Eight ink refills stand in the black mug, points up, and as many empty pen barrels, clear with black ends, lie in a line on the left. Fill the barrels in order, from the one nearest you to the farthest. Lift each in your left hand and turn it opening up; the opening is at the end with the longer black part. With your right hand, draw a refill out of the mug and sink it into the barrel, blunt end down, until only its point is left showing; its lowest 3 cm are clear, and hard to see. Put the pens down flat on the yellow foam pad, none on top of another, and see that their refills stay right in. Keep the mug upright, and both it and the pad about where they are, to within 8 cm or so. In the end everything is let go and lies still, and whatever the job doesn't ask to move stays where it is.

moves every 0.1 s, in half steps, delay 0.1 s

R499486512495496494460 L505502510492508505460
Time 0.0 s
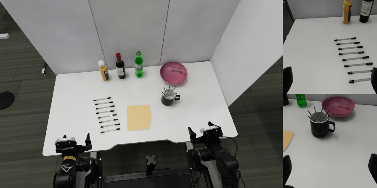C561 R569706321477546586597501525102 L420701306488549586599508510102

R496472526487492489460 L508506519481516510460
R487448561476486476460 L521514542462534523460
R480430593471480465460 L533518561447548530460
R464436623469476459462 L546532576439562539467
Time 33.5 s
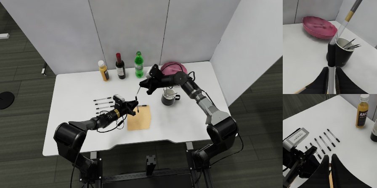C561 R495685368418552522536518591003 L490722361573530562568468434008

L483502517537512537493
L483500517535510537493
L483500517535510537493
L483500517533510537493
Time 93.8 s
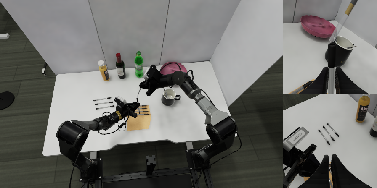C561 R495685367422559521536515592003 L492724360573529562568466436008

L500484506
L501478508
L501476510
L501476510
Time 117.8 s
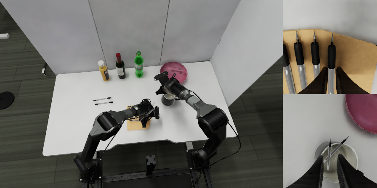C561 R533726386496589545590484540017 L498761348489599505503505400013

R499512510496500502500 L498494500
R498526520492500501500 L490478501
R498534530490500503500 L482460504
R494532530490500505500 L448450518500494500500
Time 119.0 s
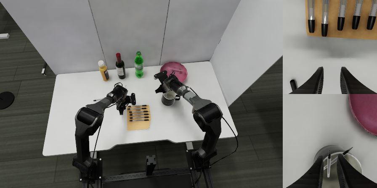C561 R533733391496592539591487540017 L460752366489599500510502401021

L371528582494492498500
L396532564494494498500
L418532549496496498500
L452522526
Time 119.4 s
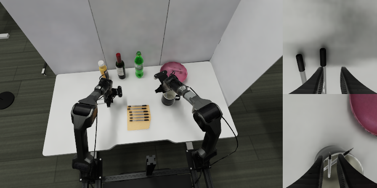C561 R532733391495592538591488540017 L440756379490599498514500401021

L479514510
L496506504
hold
hold
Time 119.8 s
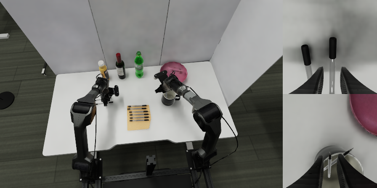C561 R532733391495592538591488540017 L436759381490599497514498401021

hold
hold
hold
hold
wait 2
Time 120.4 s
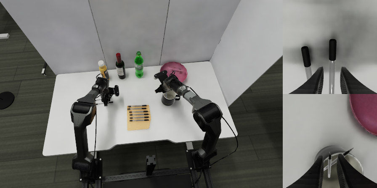C561 R533733391495592538591488540017 L437759381490599497515498401021

hold
R500510504 L498510498500500496500
R499522510500502502500 L500518496501500492500
R499530514 L500526496501500492500
R497532516 L500530494
R497520510 L501528492
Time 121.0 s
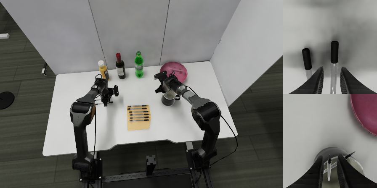C561 R533737392495592538591488540017 L437761381494600498515499401021

R498512504 L501526492
R500504502500500500483 L499518492498500500479
R500502500500502500483 L499512492498500500479
R500502500500502500495 L499512490496500502491
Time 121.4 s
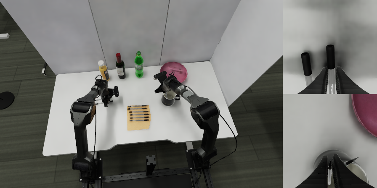C561 R532738393495592538591488540003 L437763382495600500515500401008

L499512488494500501493
L499512486494500501493
L499510488496500502493
R498498502 L499504490
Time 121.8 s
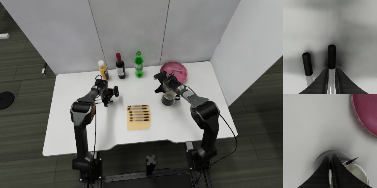C561 R532738393495592538591489540003 L437763382495600500514500401008

R496492506 L499496490498498502493
R491476515 L505468488512486499493
R484460525 L509444487526474498493
R480434528 L529412486551458490493
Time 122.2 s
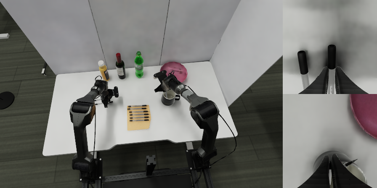C561 R532737395496592538592488538003 L437762379495600499519500402008

R478418528 L552386496574448482493
R475396514498494504498 L581382489581444463493
R472384500498490506498 L600388480581446445493
R461378481500478518498 L615402471568452425493
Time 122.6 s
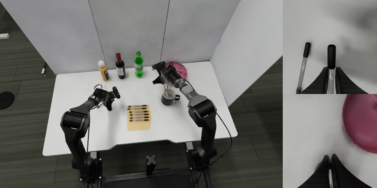C561 R529723401495592540592489537003 L445749374501595531546528416008

R452376468503466530498 L625410466560458411493
R440378453508456543498 L610424475547466418493
R457410464507466533498 L586436485530476430493
R476448478504480518498 L552450496516488453493
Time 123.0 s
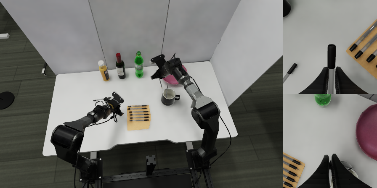C561 R520705397473588539586503551003 L462740367525577559575523438008

R466444473508474525498 L572446484513492437493
R444428455511464539498 L599444466507494414493
R421410435514452553498 L622436456501492394493
R404416424517450558498 L626430458487496389493
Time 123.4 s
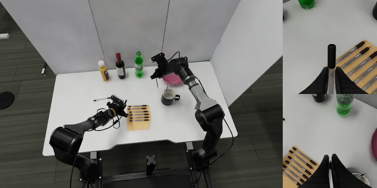C561 R514697393454582535576515563003 L473736362544563564583497445008

R400432419517450558498 L622432462479502392493
R404452424516454553498 L599438470479506412493
R408466428516458551498 L580444479484510432493
R430476444513468539498 L547454492493508459493
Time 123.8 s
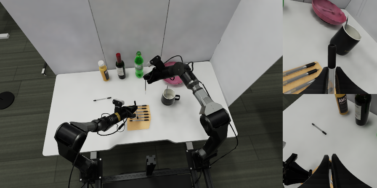C561 R499689381424561524550531581003 L490730357570539560570448451008

R451480460510478527498 L528462500500506478493
R476482478509488515498 L516466505505504488493
R487484487507494509498 L509468509507504493493
R495488492506496504498 L509468511509504493493
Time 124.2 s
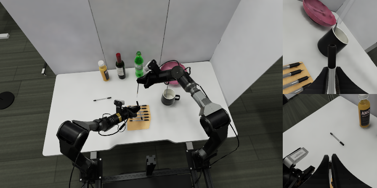C561 R492687376415549517537534587003 L493728355575534557563439453008

R497488492 L509466511509504493493
R497488490 L507466513509502493493
R497488490 L507468513508500495493
R497490492 L507470511508502495493
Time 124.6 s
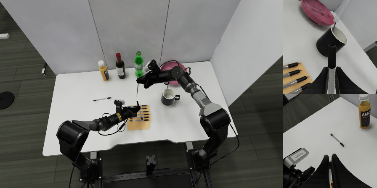C561 R491687376414548517536533587003 L493728355576533556563438452008

R499494494 L507470511508502495493
R498498496 L509470511508502495493
R500498498 L509470511508502495493
L507474507506500495493
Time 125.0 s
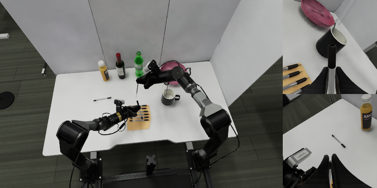C561 R491686375413547517535533588003 L494726356576532556562439451008

L504480504504500496493
L502486500
L502492502
hold
